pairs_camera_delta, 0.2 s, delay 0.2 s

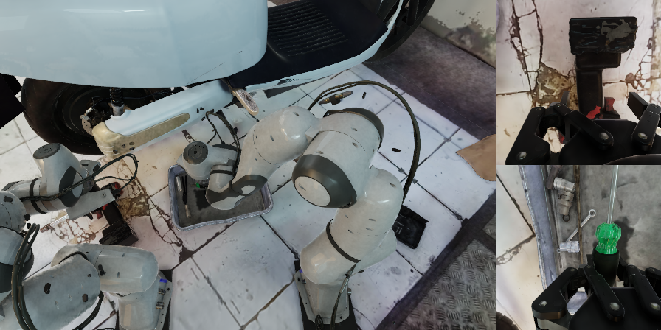R -151 71 1132, -3 31 95, 15 94 -30, 37. L -512 164 1064, 6 59 80, -84 46 -27, 89. Camera 1113, 0 -51 -86

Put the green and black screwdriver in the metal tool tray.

R: position x=-56 y=-25 z=+17 rotation rx=+3.2 ry=-2.7 rz=-3.1 grip=-37 | L: position x=-3 y=-9 z=+5 rotation rx=+0.7 ry=-0.2 rz=-0.5
